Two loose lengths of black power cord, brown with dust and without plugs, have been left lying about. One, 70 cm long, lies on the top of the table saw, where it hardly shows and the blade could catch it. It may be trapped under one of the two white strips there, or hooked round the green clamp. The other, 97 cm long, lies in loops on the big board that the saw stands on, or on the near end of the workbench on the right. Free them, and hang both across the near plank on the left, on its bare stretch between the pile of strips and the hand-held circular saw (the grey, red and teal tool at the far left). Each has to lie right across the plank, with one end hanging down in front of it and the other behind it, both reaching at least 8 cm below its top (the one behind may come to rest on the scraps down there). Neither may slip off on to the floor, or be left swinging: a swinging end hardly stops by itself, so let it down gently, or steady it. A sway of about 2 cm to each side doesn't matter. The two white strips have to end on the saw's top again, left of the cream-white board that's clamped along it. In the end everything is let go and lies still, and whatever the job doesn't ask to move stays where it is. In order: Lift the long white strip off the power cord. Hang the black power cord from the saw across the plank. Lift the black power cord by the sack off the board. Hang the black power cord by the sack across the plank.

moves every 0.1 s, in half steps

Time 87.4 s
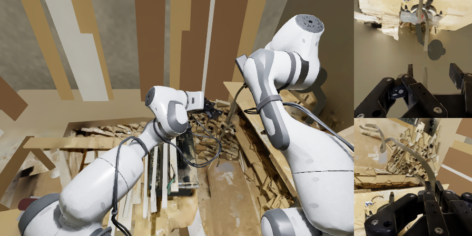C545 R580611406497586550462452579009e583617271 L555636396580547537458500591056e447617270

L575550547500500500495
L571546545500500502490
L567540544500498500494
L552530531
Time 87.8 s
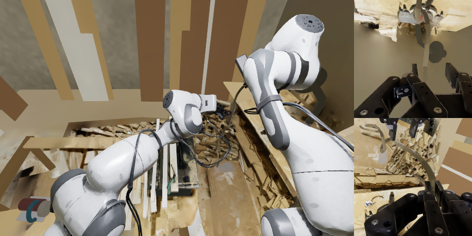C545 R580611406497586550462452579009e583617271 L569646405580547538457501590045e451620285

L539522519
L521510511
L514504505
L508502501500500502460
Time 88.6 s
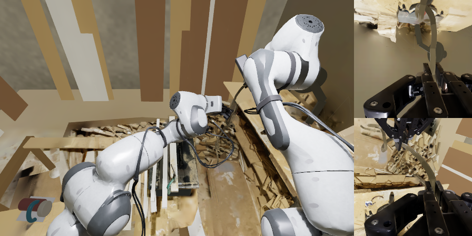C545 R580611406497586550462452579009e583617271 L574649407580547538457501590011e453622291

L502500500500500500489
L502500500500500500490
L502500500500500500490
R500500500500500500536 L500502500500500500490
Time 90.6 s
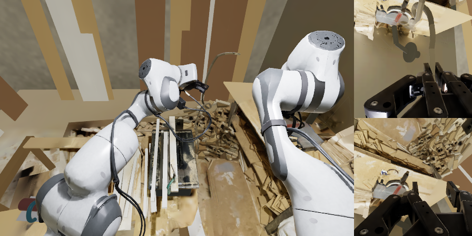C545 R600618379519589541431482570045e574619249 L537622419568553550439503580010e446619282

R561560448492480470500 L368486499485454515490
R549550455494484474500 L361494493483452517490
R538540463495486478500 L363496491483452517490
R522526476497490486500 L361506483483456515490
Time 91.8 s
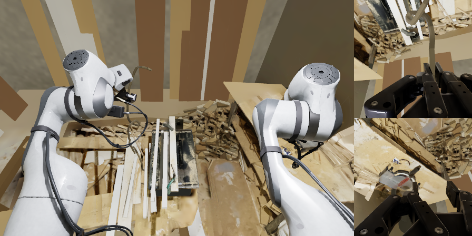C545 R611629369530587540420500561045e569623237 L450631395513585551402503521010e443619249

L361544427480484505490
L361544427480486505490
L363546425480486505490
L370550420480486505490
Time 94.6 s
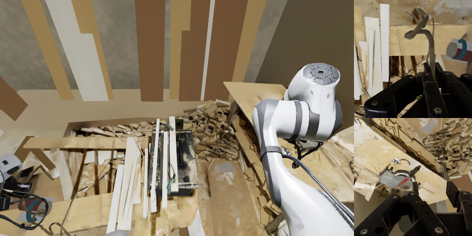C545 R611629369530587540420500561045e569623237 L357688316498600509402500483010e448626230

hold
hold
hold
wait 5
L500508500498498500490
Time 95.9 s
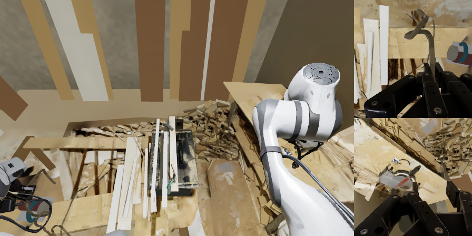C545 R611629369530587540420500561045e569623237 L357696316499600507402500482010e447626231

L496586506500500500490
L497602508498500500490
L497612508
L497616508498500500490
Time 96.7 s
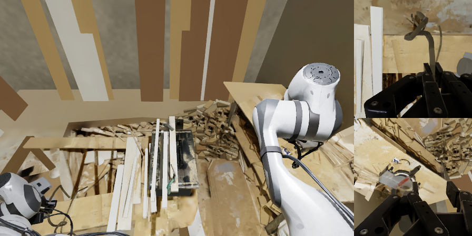C545 R611629369530587540420500561045e569623237 L357741318500600503402500482010e435620246

L495616508
L495616510498500500490
L497614510
L495608518498500500490
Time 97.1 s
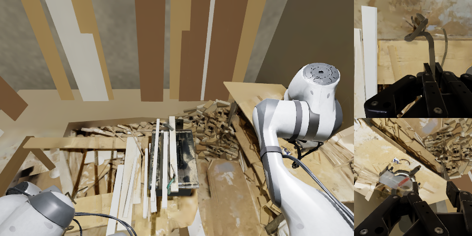C545 R611629369530587540420500561045e569623237 L357765319500600501402500482010e423618269

L494602524
L489586545498500500490
L486576557
L483556579
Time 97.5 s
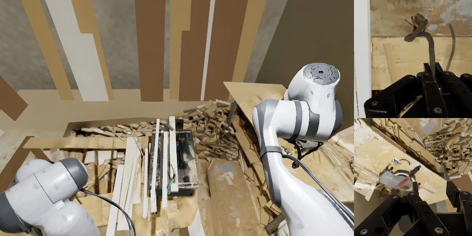C545 R611629369530587540420500561045e569623237 L355783328500600499402500482010e416626298

L477544584
L476530598
L479528606
L479534606
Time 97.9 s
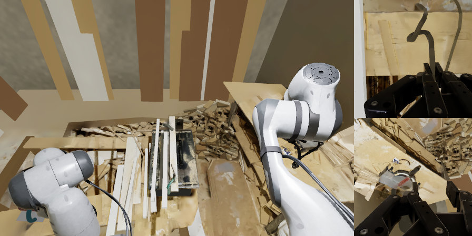C545 R611629369530587540420500561045e569623237 L351790348500600500402500482010e412635313

L478544596
L479562582
L481570577
L484586567
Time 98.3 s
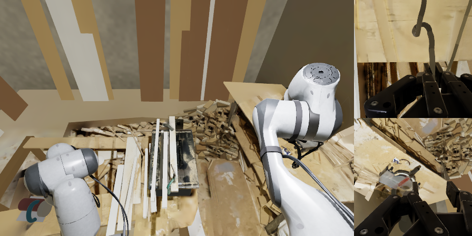C545 R611629369530587540420500561045e569623237 L349803365500600499402500482010e408649325

L484594561
L485600553
L483600553
L487592549
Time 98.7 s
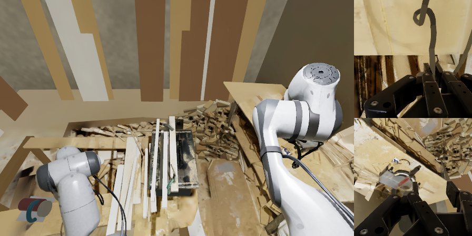C545 R611629369530587540420500561045e569623237 L346823376500600500402500482010e402667334

L491592539
L492578529
L490562525
L491542517
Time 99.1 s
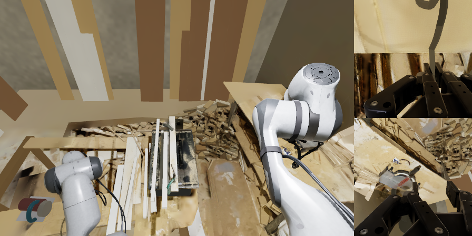C545 R611629369530587540420500561045e569623237 L346838381500600500402500481010e400682338

L493530511
L494516504
L496510502
L498508502
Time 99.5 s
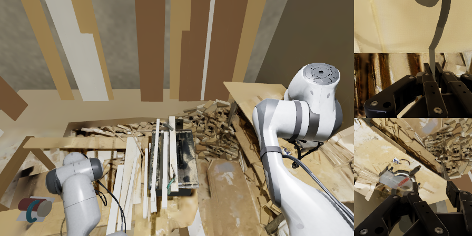C545 R611629369530587540420500561045e569623237 L345841382500600500402500481010e399685339

L498508502
L498506500
L498504500
L498504500
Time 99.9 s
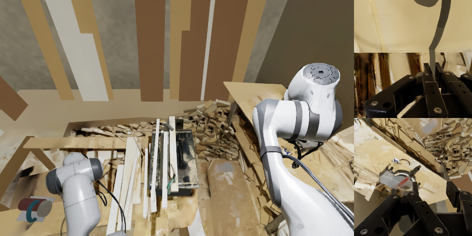C545 R611629369530587540420500561045e569623237 L345841382500600500402500481010e399685339

L498504500
L498504500
hold
hold
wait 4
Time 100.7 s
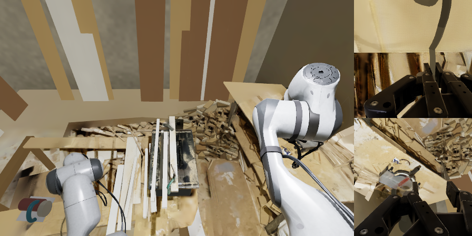C545 R611629369530587540420500561045e569623237 L345842382500600500402500482010e399686339

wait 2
L498506502
L496514506
L497528514
L495538520
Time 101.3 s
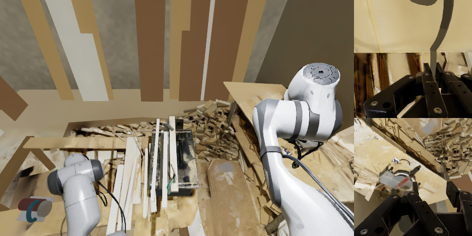C545 R611629369530587540420500561045e569623237 L345845383500600500402500481011e399689339

L495534520
L495522520
L501508510500500498526
L502500502498500498526
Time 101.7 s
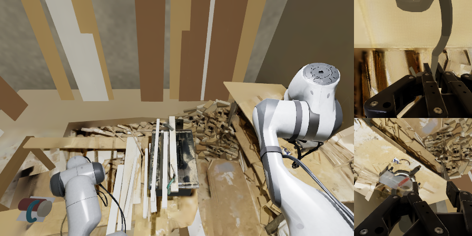C545 R611629369530587540420500561045e569623237 L344850385500600500402500481016e398695339

L502496500500500498525
L500492506500502500516
L502488506500502500506
L502488504
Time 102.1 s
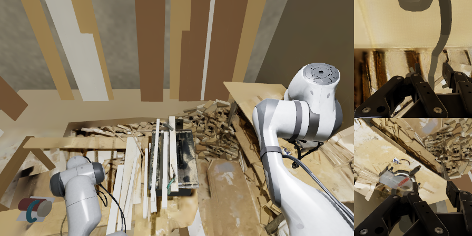C545 R611629369530587540420500561045e569623237 L344849386500600500402500482037e398694339

L502472500
L500460498
L502430500
L504414500
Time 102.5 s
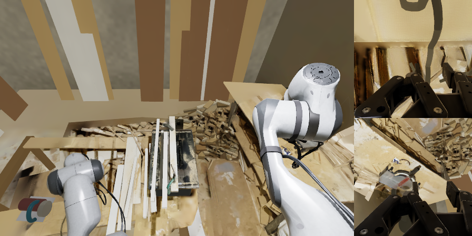C545 R611629369530587540420500561045e569623237 L344840386500600500402500482037e399686339

L504400498
L504396496
L505394488
L507392484
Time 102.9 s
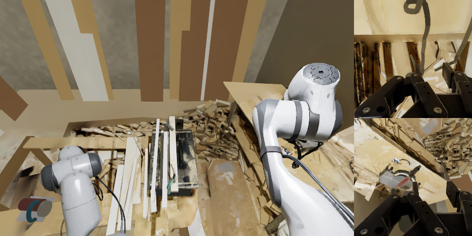C545 R611629369530587540420500561045e569623237 L344819386500600500402500482037e403668335

L508388475
L510386471
L510384469
L510382469
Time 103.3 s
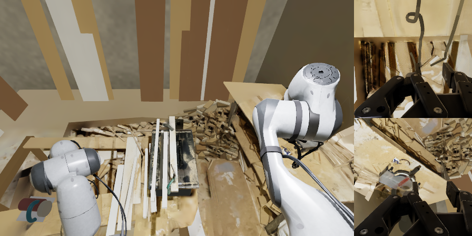C545 R611629369530587540420500561045e569623237 L344796381500600500402500482037e409650327

L510396471
L510408473
L509440481
L507460487
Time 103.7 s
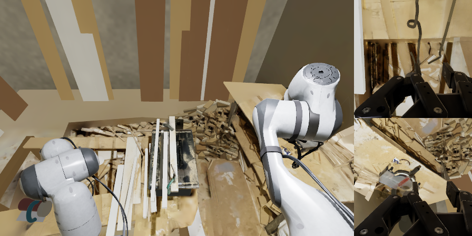C545 R611629369530587540420500561045e569623237 L345780377500600500402500482037e413639318

L506486494
L504494498
L504496500
L504496500
L504496498
L504496498
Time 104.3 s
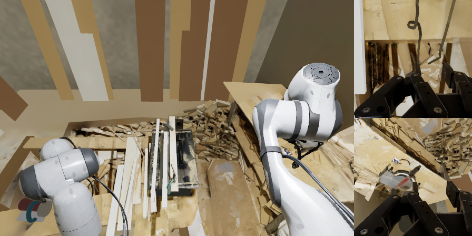C545 R611629369530587540420500561045e569623237 L346779376500600500402500482037e414638318

L502496498
hold
hold
hold
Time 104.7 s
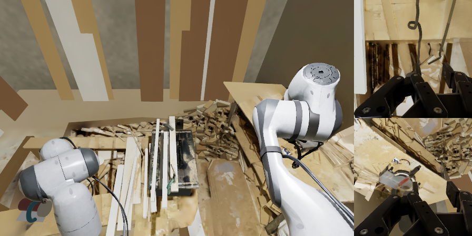C545 R611629369530587540420500561045e569623237 L346778376500600500402500482037e414638317

hold
hold
hold
hold
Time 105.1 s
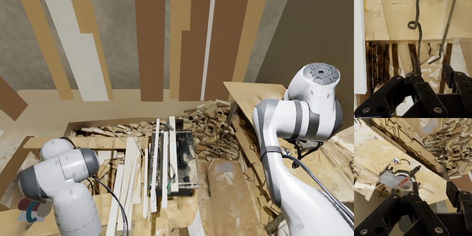C545 R611629369530587540420500561045e569623237 L346778376500600500402500482037e414638317

hold
hold
hold
hold
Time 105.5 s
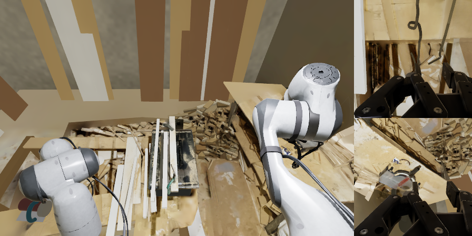C545 R611629369530587540420500561045e569623237 L346778376500600500402500482037e414638317

hold
hold
hold
hold
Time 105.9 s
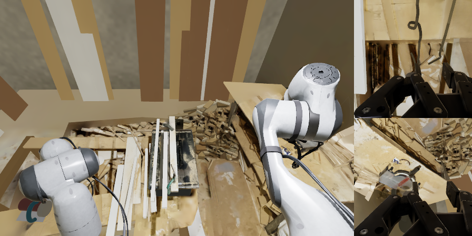C545 R611629369530587540420500561045e569623237 L346778376500600500402500482037e414638317

done
